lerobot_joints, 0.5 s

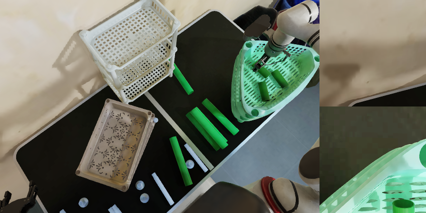R joints 20 54 -107 -57 -105 -80 164, 267 -595 138, 0 -18 -98, 3 -98 18, 46. L joints -9 -112 44 115 128 90 -149, 423 335 249, 79 -21 -58, -27 -96 -2, 63. Camera 190 5 908, 25 -21 -95, -64 -77 0
{"right_j1.pos": 19.6, "right_j2.pos": 54.5, "right_j3.pos": -107.0, "right_j4.pos": -57.3, "right_j5.pos": -105.0, "right_j6.pos": -79.9, "right_j7.pos": 164.0, "right_grip.pos": 72, "left_j1.pos": -9.2, "left_j2.pos": -112.2, "left_j3.pos": 44.4, "left_j4.pos": 114.9, "left_j5.pos": 128.1, "left_j6.pos": 90.4, "left_j7.pos": -148.8, "left_grip.pos": 100}

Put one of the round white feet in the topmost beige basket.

{"right_j1.pos": 19.1, "right_j2.pos": 45.7, "right_j3.pos": -102.5, "right_j4.pos": -65.5, "right_j5.pos": -99.0, "right_j6.pos": -88.8, "right_j7.pos": 164.6, "right_grip.pos": 55, "left_j1.pos": -9.2, "left_j2.pos": -112.2, "left_j3.pos": 44.4, "left_j4.pos": 114.9, "left_j5.pos": 128.1, "left_j6.pos": 90.4, "left_j7.pos": -148.8, "left_grip.pos": 100}
